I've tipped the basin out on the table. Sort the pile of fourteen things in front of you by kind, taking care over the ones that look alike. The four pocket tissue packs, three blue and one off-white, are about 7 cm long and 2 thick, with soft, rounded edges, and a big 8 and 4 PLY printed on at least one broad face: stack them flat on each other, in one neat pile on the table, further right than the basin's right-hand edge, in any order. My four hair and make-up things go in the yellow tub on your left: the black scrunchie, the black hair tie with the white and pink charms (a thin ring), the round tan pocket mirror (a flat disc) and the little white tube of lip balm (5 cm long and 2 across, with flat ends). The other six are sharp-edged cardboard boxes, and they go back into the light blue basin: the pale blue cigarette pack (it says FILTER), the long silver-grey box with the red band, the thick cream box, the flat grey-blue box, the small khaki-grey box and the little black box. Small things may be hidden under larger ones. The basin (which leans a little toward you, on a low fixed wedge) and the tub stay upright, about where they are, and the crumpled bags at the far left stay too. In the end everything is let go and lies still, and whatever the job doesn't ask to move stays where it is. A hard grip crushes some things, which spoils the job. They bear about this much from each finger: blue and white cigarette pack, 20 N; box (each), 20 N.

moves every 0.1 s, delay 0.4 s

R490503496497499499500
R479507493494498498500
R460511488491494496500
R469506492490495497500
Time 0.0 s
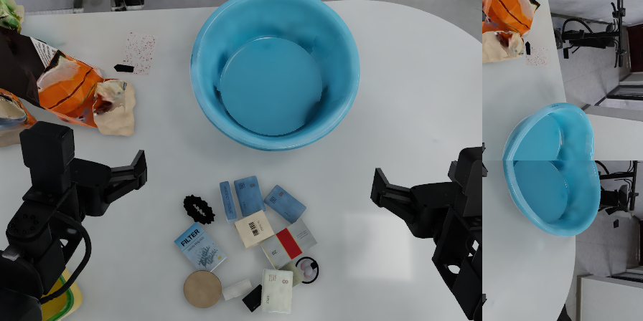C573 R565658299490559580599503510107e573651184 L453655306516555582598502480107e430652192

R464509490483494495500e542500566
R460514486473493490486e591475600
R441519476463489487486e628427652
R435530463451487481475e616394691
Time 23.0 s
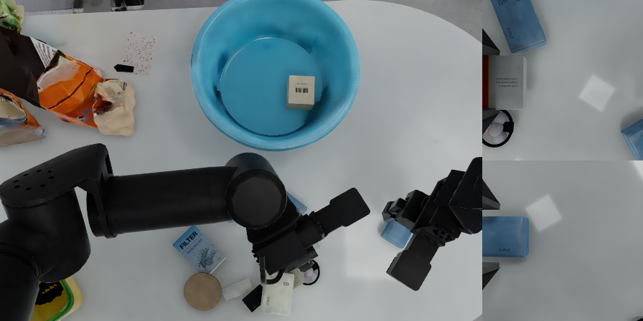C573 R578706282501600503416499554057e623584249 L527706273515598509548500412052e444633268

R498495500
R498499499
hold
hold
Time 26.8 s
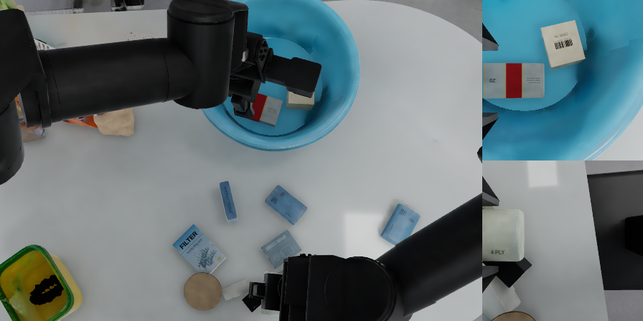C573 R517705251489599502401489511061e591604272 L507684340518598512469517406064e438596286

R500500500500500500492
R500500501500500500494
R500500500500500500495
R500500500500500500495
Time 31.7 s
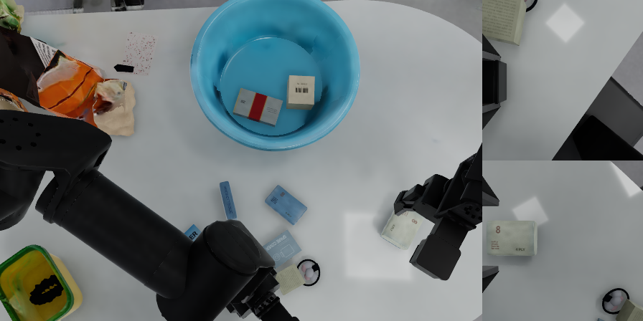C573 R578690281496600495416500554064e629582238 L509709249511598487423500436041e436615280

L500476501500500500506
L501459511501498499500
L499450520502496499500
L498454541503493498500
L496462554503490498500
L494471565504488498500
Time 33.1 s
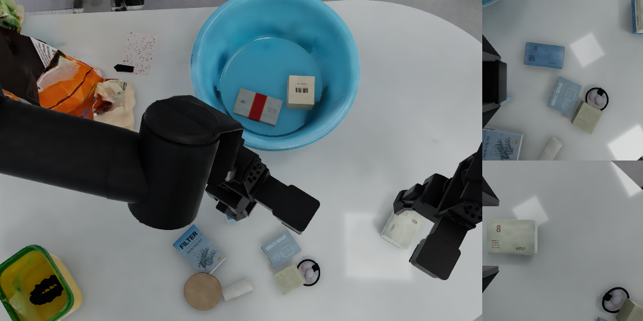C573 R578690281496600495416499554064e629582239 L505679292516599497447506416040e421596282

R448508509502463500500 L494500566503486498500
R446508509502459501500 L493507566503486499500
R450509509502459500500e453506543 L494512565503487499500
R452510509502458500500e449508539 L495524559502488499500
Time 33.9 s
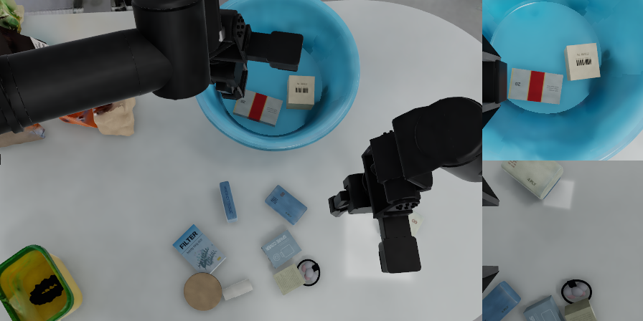C573 R550693287499600497401498483064e606582266 L500680346519597513485516403040e433600284

R468515506501481500500 L502527504
R486510502500491499500 L501513503
R496504500e497509500 L500505501
R502501501e505507499
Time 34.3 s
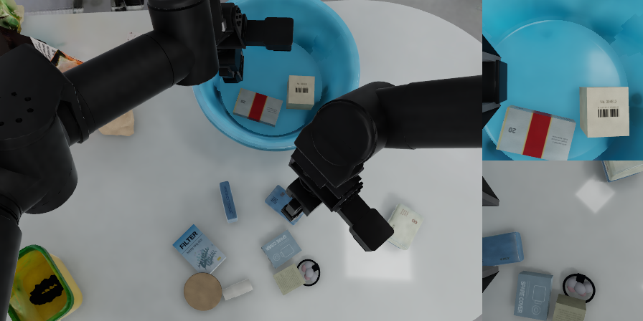C573 R529698292499600500427499432064e584584279 L499696360518597517494518402040e448609283

L502499500
L503499500
R502501501 L503499500
hold
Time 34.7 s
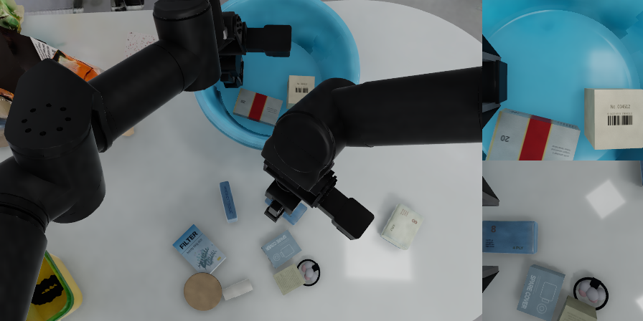C573 R523701293500600500437500423064e575587281 L499701361518597517495518402040e455612282

hold
hold
hold
hold
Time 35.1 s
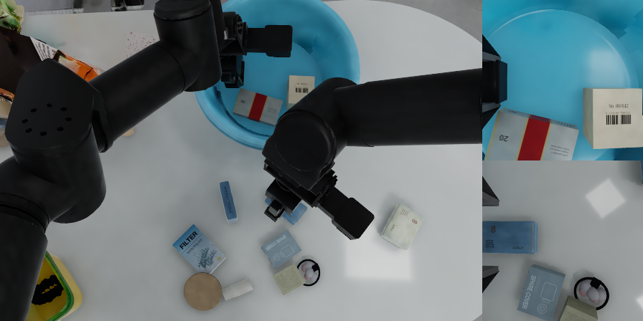C573 R523701293500600500436500423064e575587281 L499701360518597517495518402040e455612282

hold
R500507499 L500499500500500500514
R500515498 L500499500500500500514
R500521497 L498491498500500500511
R499524497 L495484497
R499521498500499500494e500522496 L493466495
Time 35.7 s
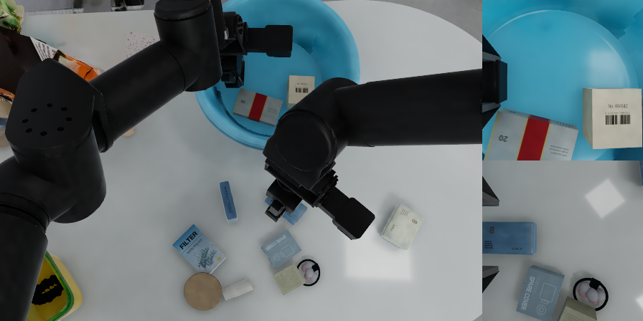C573 R523701293500600500436500423064e575588281 L499701360518597517495518402041e454612282

R500517498500499500494e502521496 L492453492
R499509498500501501488 L492445493
R499503499500500500488 L492445492
R499500500500500500488 L494457494
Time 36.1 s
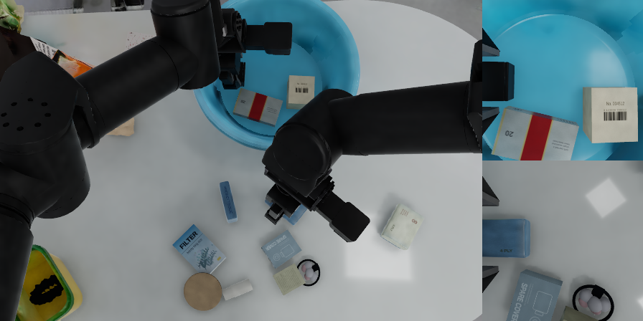C573 R523709293500600500436500423063e574593280 L498697359518597517495518402053e448610283

R498499500500500500488 L496469497
R498499500500500500488 L498486497
R499500500500500500488e503505498 L499494499e496503498
R499500500500500500490e503505498 Le498505498
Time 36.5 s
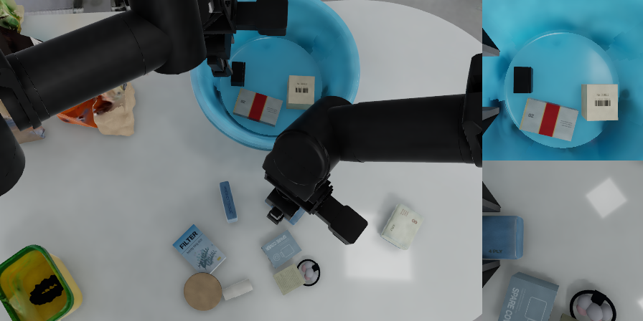C573 R523712292500600500436500423050e574598279 L494677356518597517495518402053e435601285

R500500499500500500492
R501500499500500500494
R501500500500500500494
R500500500500500500494
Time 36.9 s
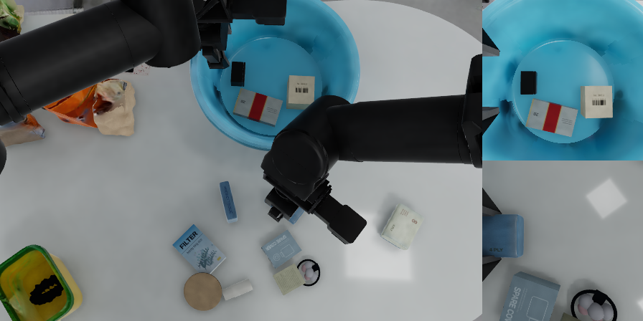C573 R523712292500600500437500423038e574598279 L494671356518597517495519402053e432598285

R500500500500500500504
hold
hold
hold
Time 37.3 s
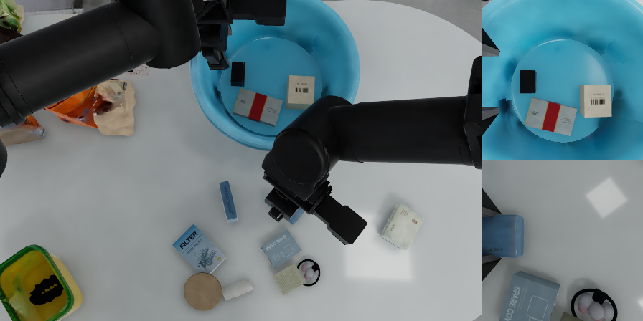C573 R523712292500600500436500423037e575599279 L494671355518597517495518402053e432599285

R503490500500502500500 L501503488
R505481499500504500500 L502506477499498500500
R522473498500516500500 L506511456497496501500
R539470495500528501500 L508514443497495502500
R549473495501535501500 L511516434496495501500
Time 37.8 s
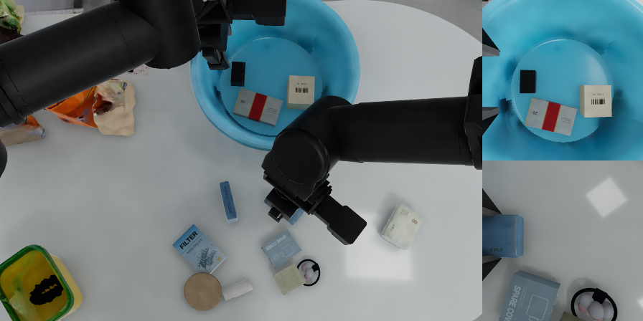C573 R523712292500600500436500423037e577598279 L494671355518597517495518402053e431599284

R546476493500536501500 L510517433495494501500
R544480492500537501500 L510517432495493502500
R544481493500538501500e555500455 L510517432495492502500
R544483491500538501500e550500451 L513517431495492501495
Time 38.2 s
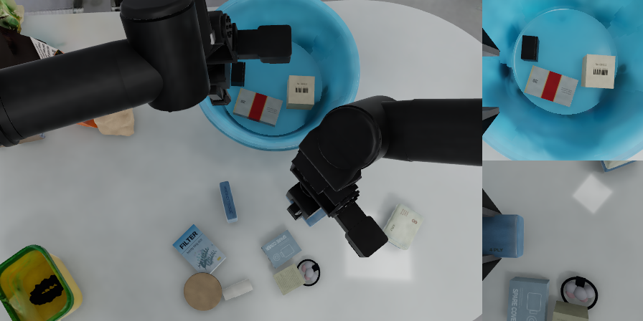C573 R535702290500600500416500445037e592594274 L494676337514598516502516401053e426603282

R544484490500538501500 L509514430496490503495e509500503
R547485490500536501500 L509516417494488504490e509509499
R551485491500535501500 L510518405493486505492e507514496
R541492492500525500500 L511520395492485505492e504516493
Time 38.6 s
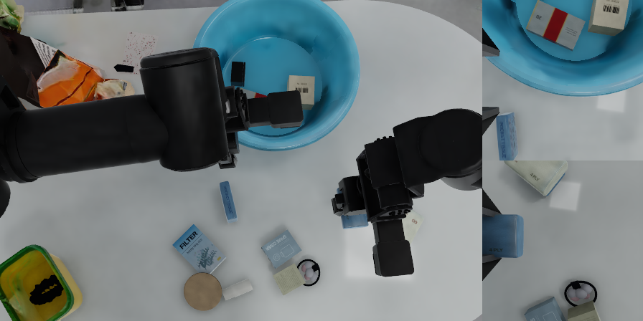C573 R554694287500600501400500497037e615592257 L496683312510599511512510401053e426612278

R528499494500516500500 L509521389491484506500e502520490
R512501496500507501500 L504524389491484508500e502525486
R504500498 L500527394491486509500e502530483
L497526418493491507500e503526485
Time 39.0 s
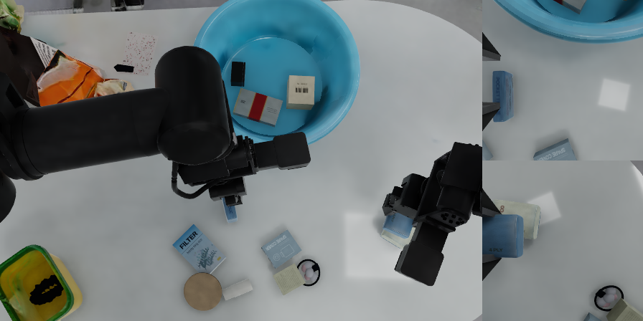C573 R573688283500600501411500545037e629590237 L499689295509599509519507402043e427614278

L499520449495498503500
L501509484
L501503493
hold
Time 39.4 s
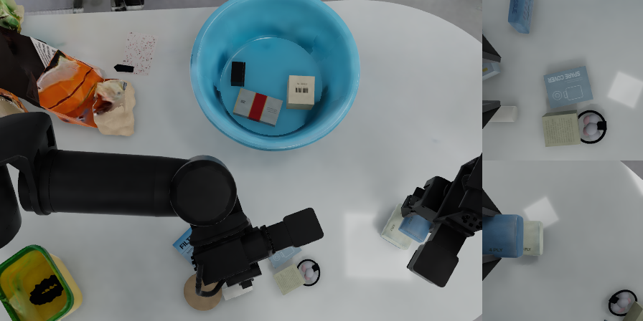C573 R578688282500600501416499554037e632589231 L500697261502600502536501407040e428621274

hold
hold
R500508501 L502507501
R500516501 L502514501
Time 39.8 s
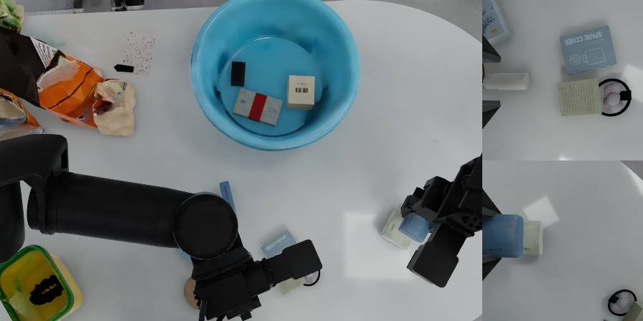C573 R578688282500600501416499554037e631589231 L500701253500600499537500407040e429625272

R501527500498500499500 L500521500
R501534500 L499523499500501500500
R501529500 L498520499500501501494
R501521498 L498516498500500501494
R501510499500500500518 L499509499500500500488
R501504499500499500518 L499504499499500500488
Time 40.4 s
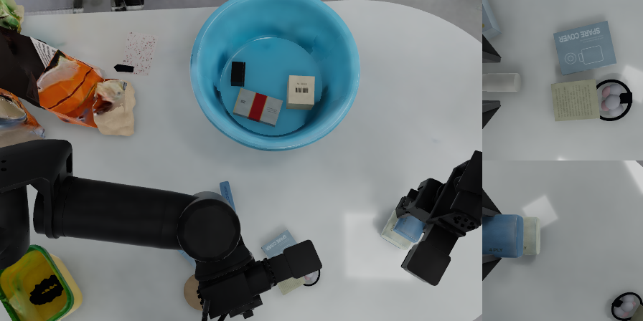C573 R578695283499600501416499554037e630591234 L501706253501600500537500407040e430627270

R501501500500500499513 L500501500499500500488
R501500500 L499501501500500501488
R500493500 L499500501500500501489
R500485500 L500500500500500500492
